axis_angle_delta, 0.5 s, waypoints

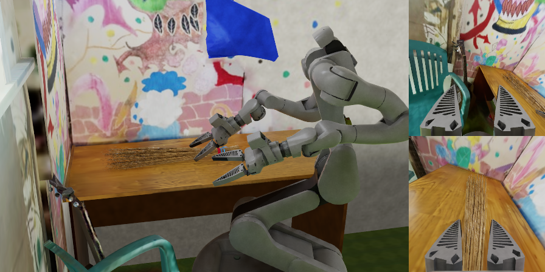R 505 -189 33, 79 11 -61, 35 -89 29, 87. L 357 267 155, 93 2 -36, 14 -94 31, 118. Camera 195 1716 815, 13 -93 -34, -99 -14 0

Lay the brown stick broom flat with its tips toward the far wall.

right position: 0.0 0.1 -0.3; rotation: 0.97 -0.16 0.17 0.5; gripper: 1.2
